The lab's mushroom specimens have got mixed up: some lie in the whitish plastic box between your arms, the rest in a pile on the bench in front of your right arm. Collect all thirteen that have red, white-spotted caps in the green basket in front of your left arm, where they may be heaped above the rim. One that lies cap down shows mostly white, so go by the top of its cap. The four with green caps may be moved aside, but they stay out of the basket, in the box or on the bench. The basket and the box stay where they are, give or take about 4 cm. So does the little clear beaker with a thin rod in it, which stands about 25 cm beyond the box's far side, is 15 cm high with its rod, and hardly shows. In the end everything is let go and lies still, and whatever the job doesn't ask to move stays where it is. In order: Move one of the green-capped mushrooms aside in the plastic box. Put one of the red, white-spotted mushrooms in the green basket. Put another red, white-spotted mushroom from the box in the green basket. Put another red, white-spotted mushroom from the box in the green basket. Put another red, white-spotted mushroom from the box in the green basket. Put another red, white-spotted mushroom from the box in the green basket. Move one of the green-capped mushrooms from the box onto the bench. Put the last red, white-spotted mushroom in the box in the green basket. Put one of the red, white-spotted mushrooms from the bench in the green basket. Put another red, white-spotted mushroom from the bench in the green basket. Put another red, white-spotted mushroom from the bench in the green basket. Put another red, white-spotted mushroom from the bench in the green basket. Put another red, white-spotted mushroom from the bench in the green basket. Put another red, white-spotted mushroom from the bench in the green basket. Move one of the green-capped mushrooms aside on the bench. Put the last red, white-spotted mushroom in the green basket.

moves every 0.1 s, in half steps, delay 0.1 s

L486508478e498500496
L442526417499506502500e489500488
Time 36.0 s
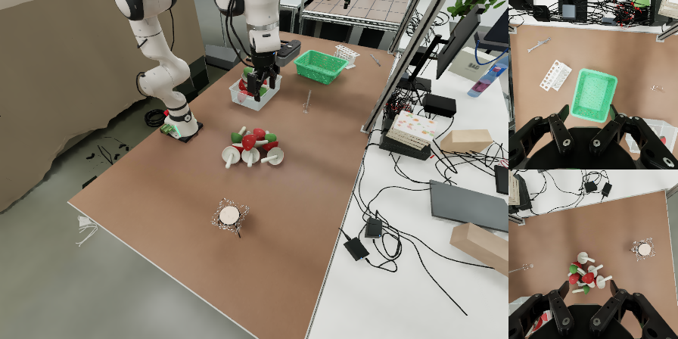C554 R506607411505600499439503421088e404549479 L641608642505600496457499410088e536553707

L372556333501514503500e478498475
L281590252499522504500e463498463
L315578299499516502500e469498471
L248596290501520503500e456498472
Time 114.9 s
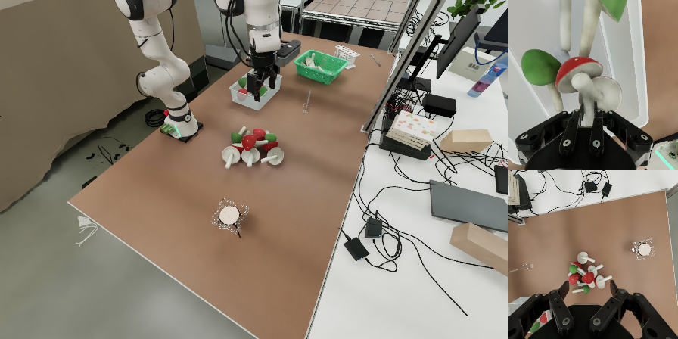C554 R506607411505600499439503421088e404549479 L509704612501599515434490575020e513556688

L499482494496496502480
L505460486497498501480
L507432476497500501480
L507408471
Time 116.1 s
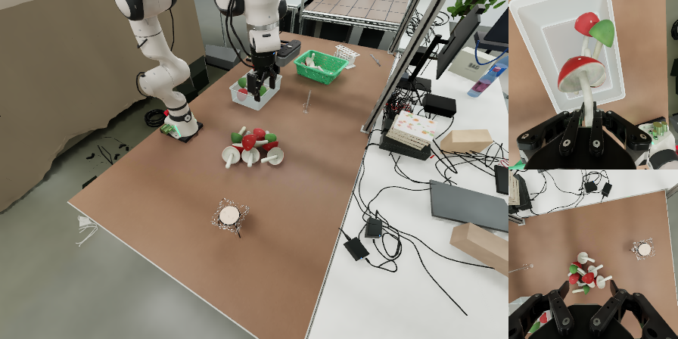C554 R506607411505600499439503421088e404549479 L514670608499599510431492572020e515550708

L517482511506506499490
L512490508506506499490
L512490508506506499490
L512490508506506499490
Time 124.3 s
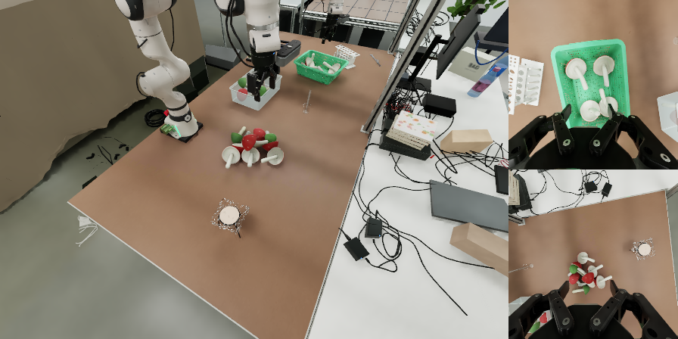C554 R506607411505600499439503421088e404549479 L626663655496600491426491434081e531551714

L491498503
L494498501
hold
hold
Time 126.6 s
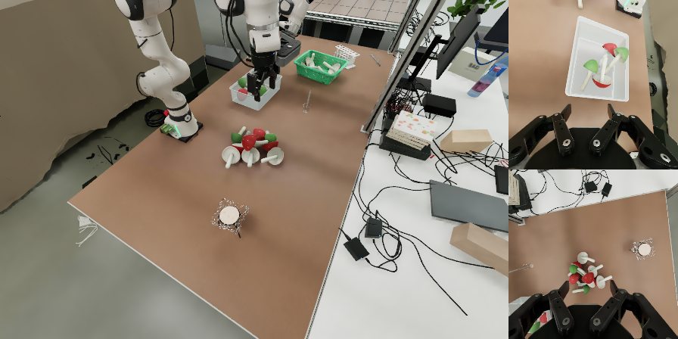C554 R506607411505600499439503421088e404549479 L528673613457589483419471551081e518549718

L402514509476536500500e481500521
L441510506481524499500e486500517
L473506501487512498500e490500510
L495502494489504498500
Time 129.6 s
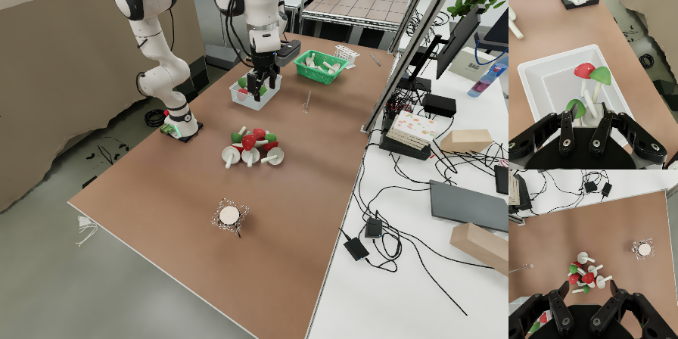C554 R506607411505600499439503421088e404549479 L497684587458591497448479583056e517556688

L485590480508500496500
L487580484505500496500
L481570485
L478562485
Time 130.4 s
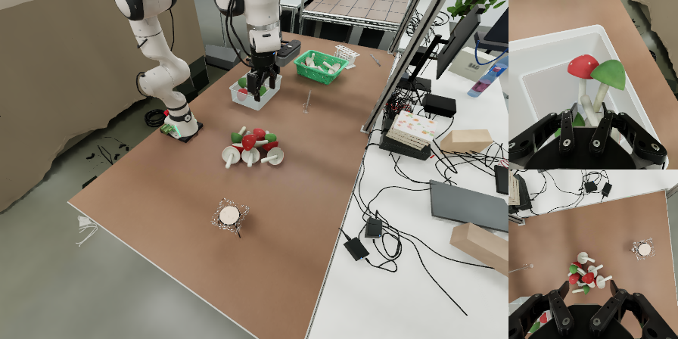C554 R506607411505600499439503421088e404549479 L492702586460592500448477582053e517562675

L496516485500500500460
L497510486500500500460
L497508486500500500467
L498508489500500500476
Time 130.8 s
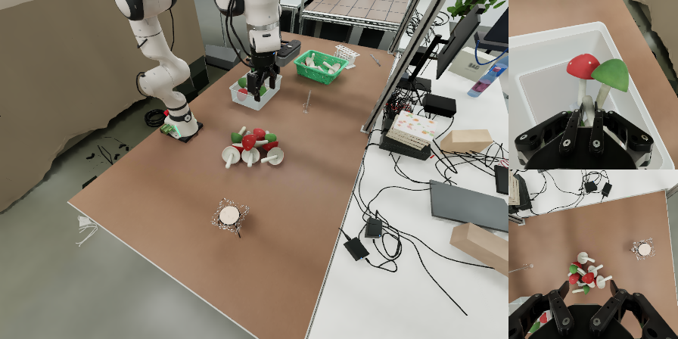C554 R506607411505600499439503421088e404549479 L491703585460592500448477582020e517563674

L500488490500500500480
L502464494500500500480
L502434497500500500480
L503410502
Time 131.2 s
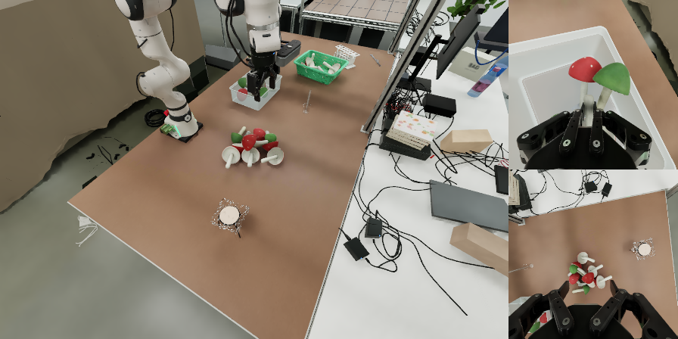C554 R506607411505600499439503421088e404549479 L491701583460591498448479583020e517563675

L504380512
L505360518507500497490
L517348528508498496490
L527346535508498496490
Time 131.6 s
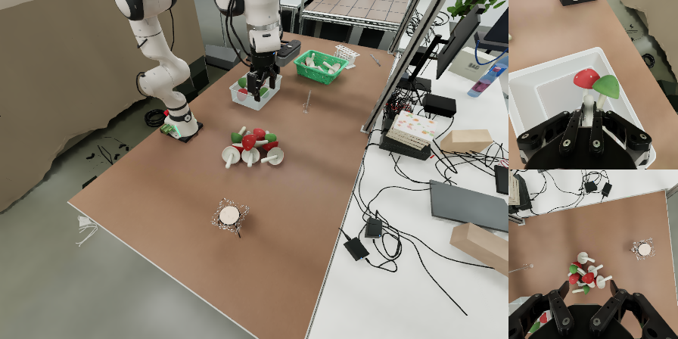C554 R506607411505600499439503421088e404549479 L490685581458591497449479584020e516559682

L538372543508498496490
L547398549509496497490
L540438544509496497490
L529468539509496497490
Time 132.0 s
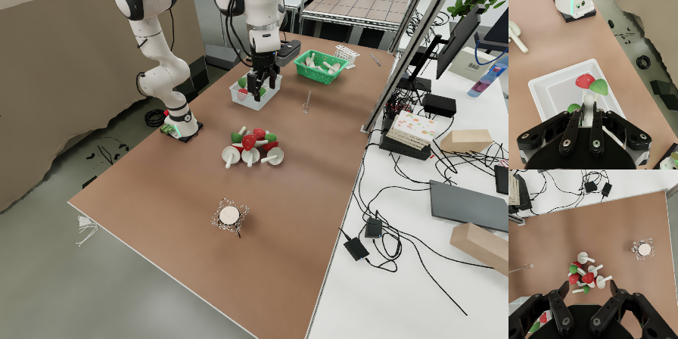C554 R506607411505600499439503421088e404549479 L495668582458591497450480584020e516554691

L518488534511496495490
L512498532511498495490
L510498531511498495490
L510498531509498497490
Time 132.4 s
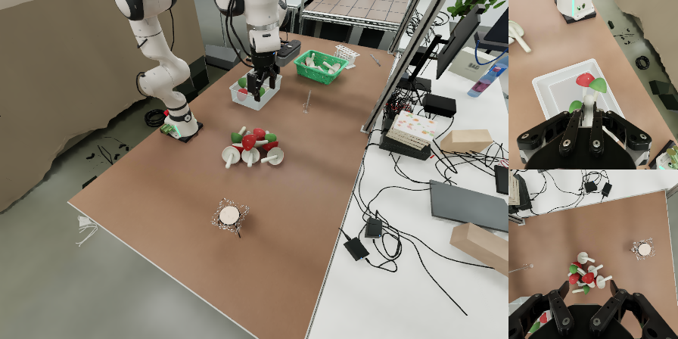C554 R506607411505600499439503421088e404549479 L496667584458591498449479584020e516554693

L509496526507498497490
L509494518
L507494512
L503496507
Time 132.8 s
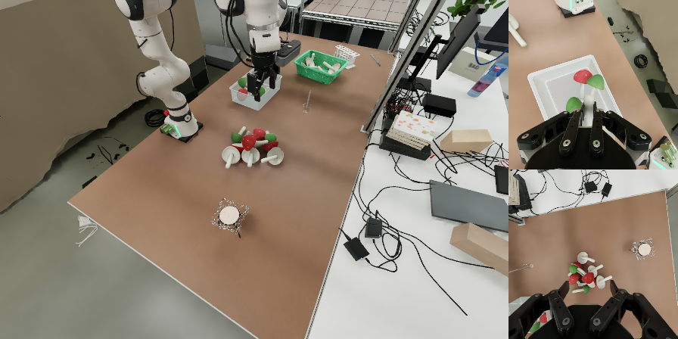C554 R506607411505600499439503421088e404549479 L497666586459591500448477582020e516553694

hold
hold
hold
hold
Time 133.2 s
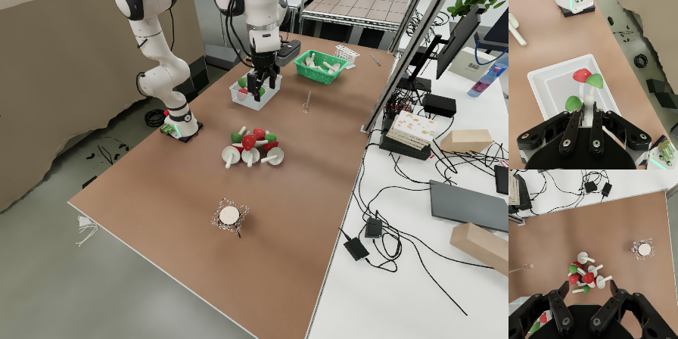C554 R506607411505600499439503421088e404549479 L497666587460591500448477582020e517553695

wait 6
L515500503501498498490
L530498509
L558498518501496496490
L577496526502496494490
L590494535500496493490
L592490539500498493490
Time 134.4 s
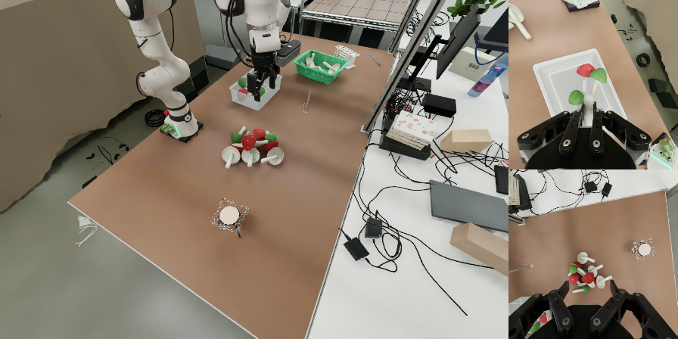C554 R506607411505600499439503421088e404549479 L507667588462593500445478580020e518553697

L592488543500500493490
L589488543500500493490
L587490542500500493490
L588490541500502493490
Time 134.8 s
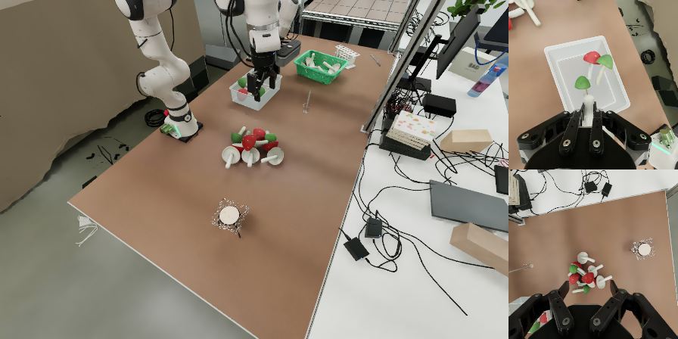C554 R506607411505600499439503421088e404549479 L521666593466594499441480578020e519552700

L588492541500502493490
L588492541500502493490
L587492540499502494490
L587492540499502494490
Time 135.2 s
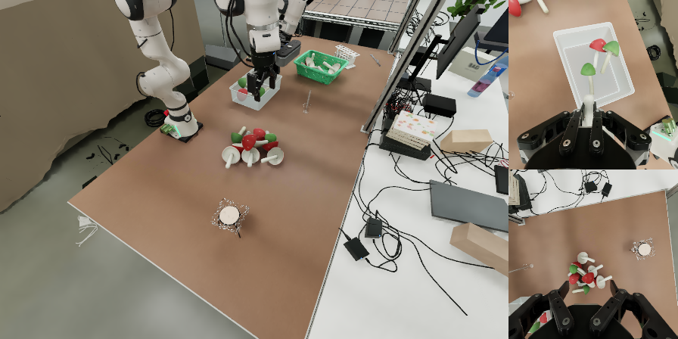C554 R506607411505600499439503421088e404549479 L535665597471596499438482577020e521551702

L587492540500500493490
L587492540500500493490
L586492537502502494490
L586494537502502494490
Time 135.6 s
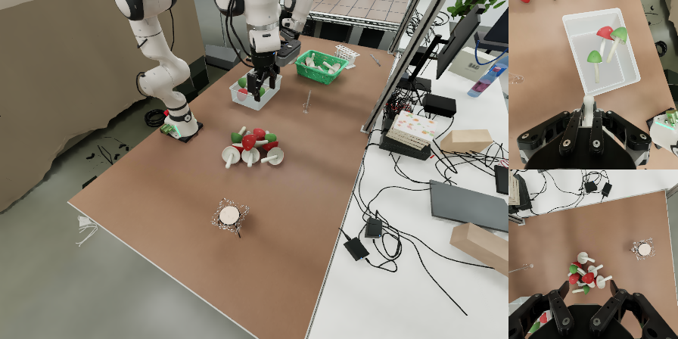C554 R506607411505600499439503421088e404549479 L549665602475597499435484575020e522551704

L587494535500502493490
L588492534499502494490
L588492531499502494490
L590492527500502493490
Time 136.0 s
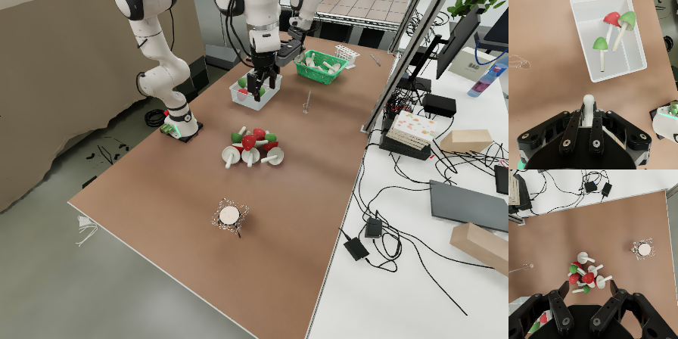C554 R506607411505600499439503421088e404549479 L563665607478598499433486573020e524551705

L591492526500502493490
L592494524500502493490
L595496521500502493490
L597500520502502494490
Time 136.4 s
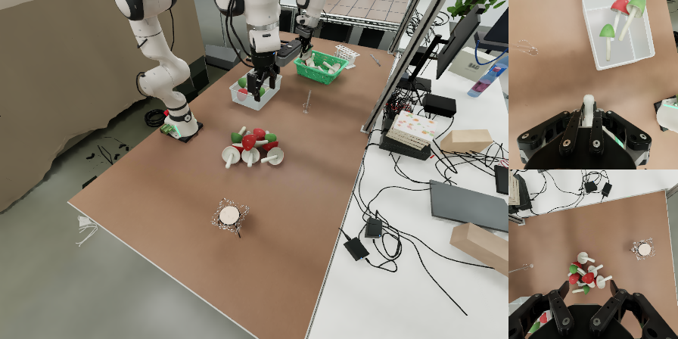C554 R506607411505600499439503421088e404549479 L576664613482598498431489571020e526551706

L599502519503502492490
L600506517503502492490
L600506517503502492490
L601506515501502491490
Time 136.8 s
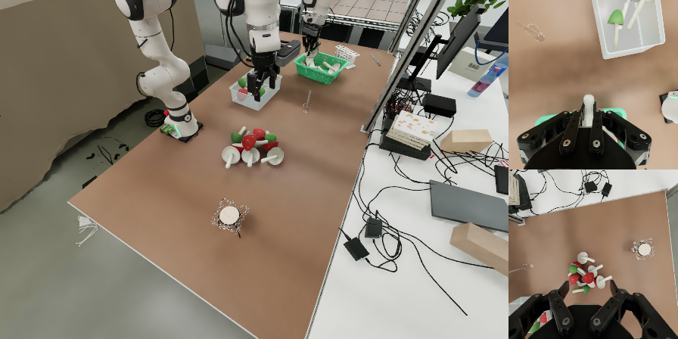C554 R506607411505600499439503421088e404549479 L589664617486599499428491569020e528552704

L602508516501502491490
L605508516501502491490
L606508514501502491490
L608510513500502490490
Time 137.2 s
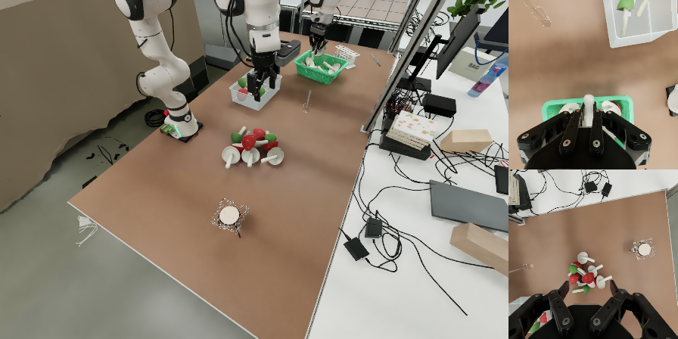C554 R506607411505600499439503421088e404549479 L603664622489599499426492567020e532553702

L609510511500502490490
L610512512500502490490
L612512513501504488490
L612512513501504488490
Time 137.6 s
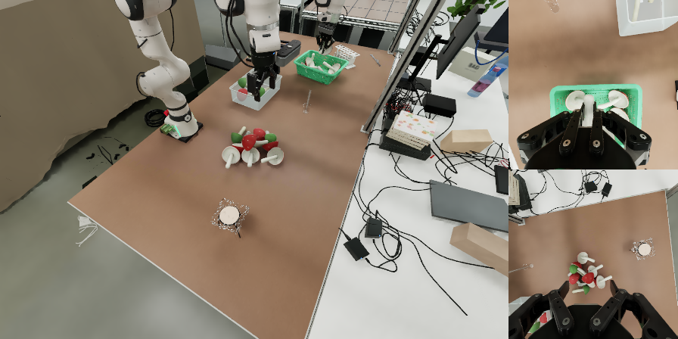C554 R506607411505600499439503421088e404549479 L616665626492600499424495565020e536554699

L612516513501502488490
L610518512501502488490
L606532511502502489490
L600546510502504489490
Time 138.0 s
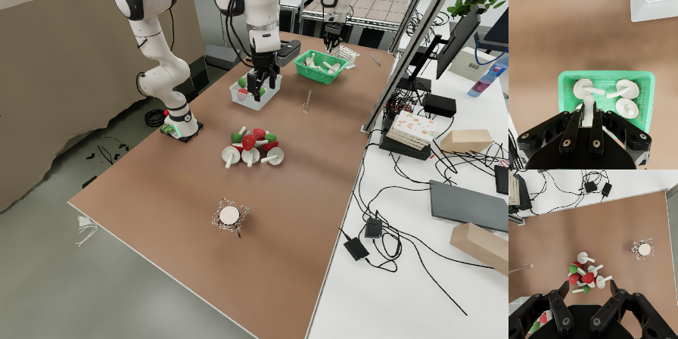C554 R506607411505600499439503421088e404549479 L630667630497600500423498563020e540557695

L580568503501504491490
L561586496500506493490
L541594489499506497490
L527598485498506499490
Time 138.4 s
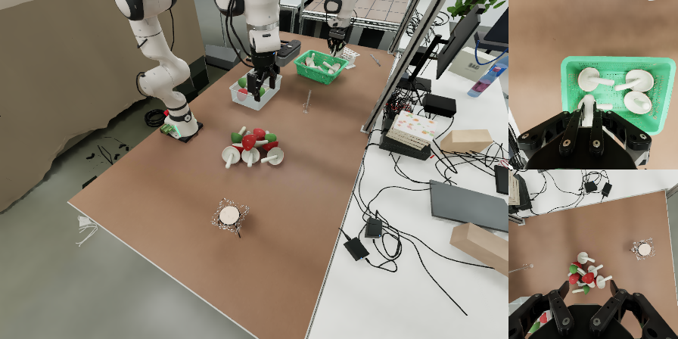C554 R506607411505600499439503421088e404549479 L638677633500600502422499563020e545561690

L518586484497506498490
L517574482497506498490
L511562483494506498490
L508554484494506498490
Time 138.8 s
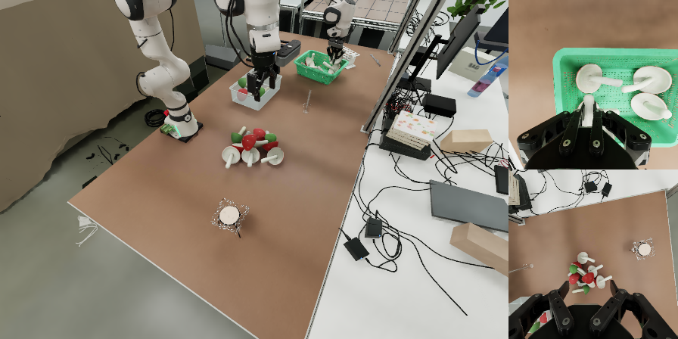C554 R506607411505600499439503421088e404549479 L640689633500600503422498563020e549565685

L507538486493506500523
L506526487493506500523
L503516488493504500522
L505510486494504498513
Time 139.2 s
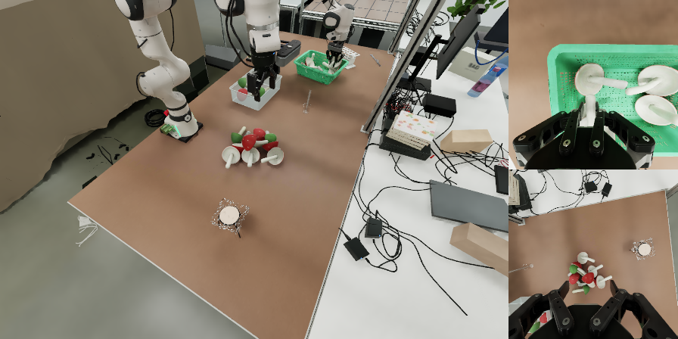C554 R506607411505600499439503421088e404549479 L640692633500600503423498563038e551566684

L505486486494504498500
L502464487494506498500
L502432489496504499500
L498406492
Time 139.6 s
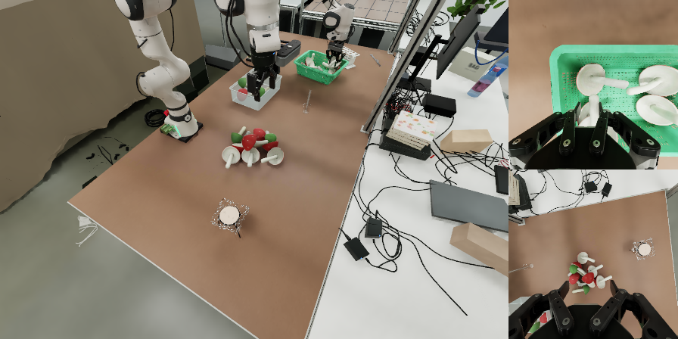C554 R506607411505600499439503421088e404549479 L641690631501600501423500564042e550565685

L489388512497510508538
L484382535497516515538
L478390560496524524535
L474402577494530530526
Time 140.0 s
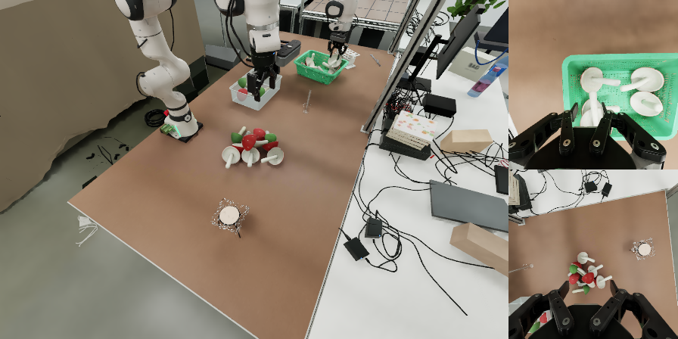C554 R506607411505600499439503421088e404549479 L640675633496600499426498567064e547561691

L475422572491530530517
L475436558491528528508
L481460531492520519500
L486478510495512511500
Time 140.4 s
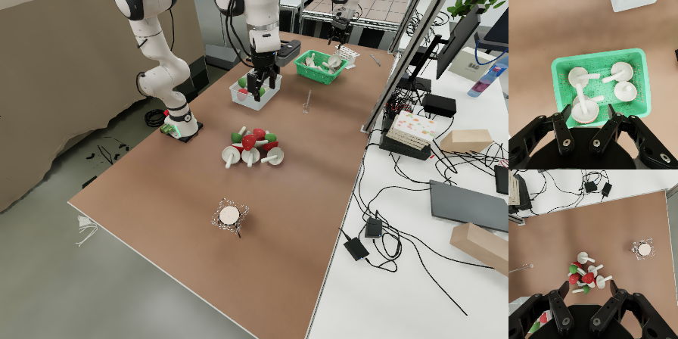C554 R506607411505600499439503421088e404549479 L637664645483599497436491576081e546559697

L489490498498508506500
L490494493499506504500
L493494493499504504500
L493494493499504504500
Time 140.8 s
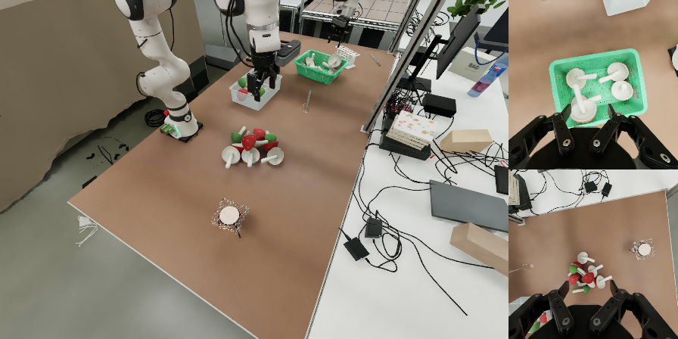C554 R506607411505600499439503421088e404549479 L636664645482598497437491577081e546558697

L496494495
L499498497
hold
L503502499
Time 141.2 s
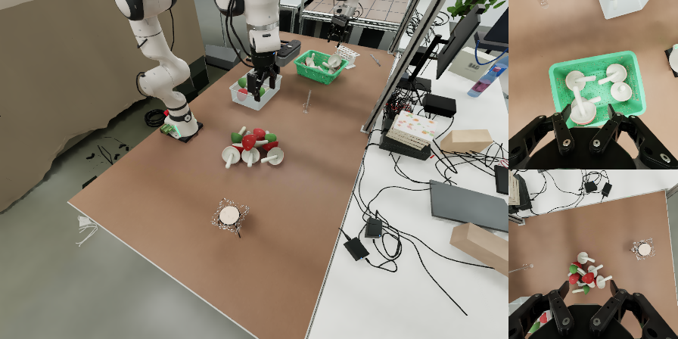C554 R506607411505600499439503421088e404549479 L635663644480598496438491578081e546559697

L504504501
L504504501
hold
hold
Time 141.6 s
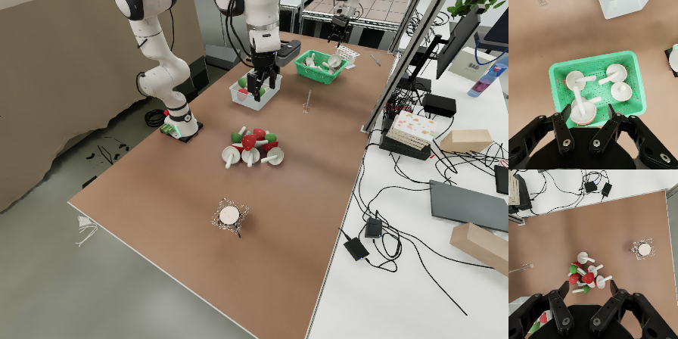C554 R506607411505600499439503421088e404549479 L636663644480598496438490578081e547559697

hold
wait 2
L470504463497502501500e491498496
L386518365491508506500e471494485
L254536250484516513500e439488473
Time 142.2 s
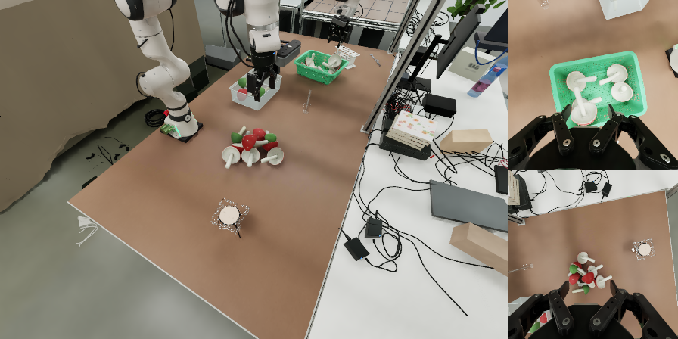C554 R506607411505600499439503421088e404549479 L633663639479598495440491579081e545559695

L276536285488512511500e444488479
L344528367493504503500e457486492
L257532356491506506500e436480502
L317520407491500506500e449480514
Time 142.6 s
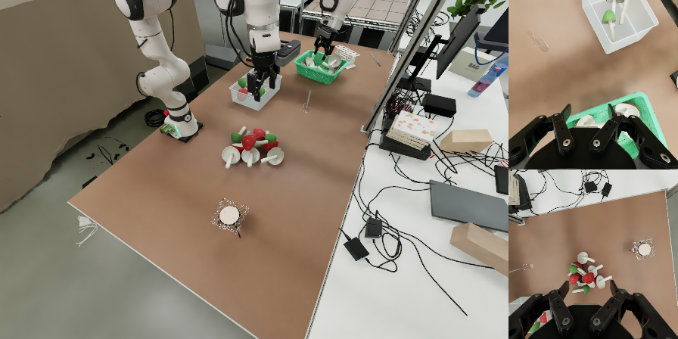C554 R506607411505600499439503421088e404549479 L600669607471595493449491586081e539559689

L154532364491506513500e415474515
L231522409496502507500e430476518
L120532426498506511500e408472525
L234520472e433476532
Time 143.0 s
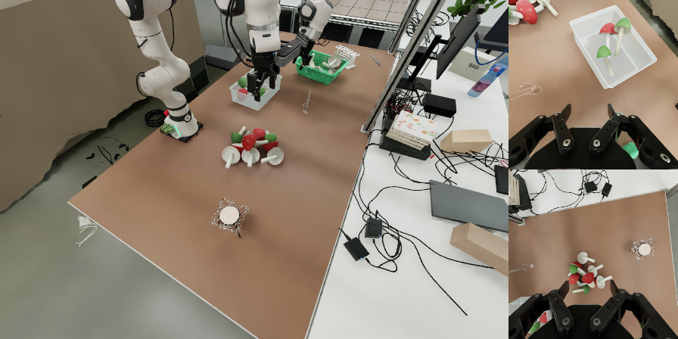C554 R506607411505600499439503421088e404549479 L553673586462592493457489590081e530557687

L175528509503502507500e423474542
L288518528e447478542
L269522551504498501500e444478547
L321518557503496499500e454480546
